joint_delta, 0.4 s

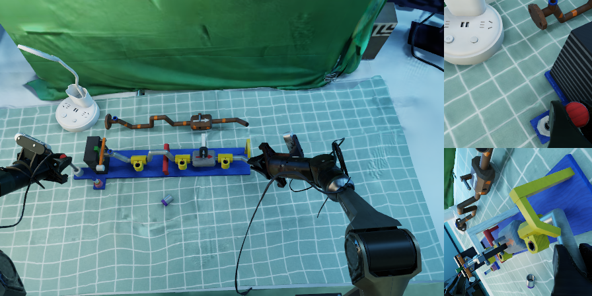R joints 4 102 -55 73 42 -10, 387 -143 88, 37 66 -66, -53 -43 -73, 14. L joints 30 96 -62 -58 49 97, 401 384 118, 62 -33 -71, -48 -88 0, 18. Camera 48 -27 902, 43 -3 -90, -3 -100 2

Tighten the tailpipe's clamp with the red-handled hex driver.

R500500498497500503486 L504504504495501509485
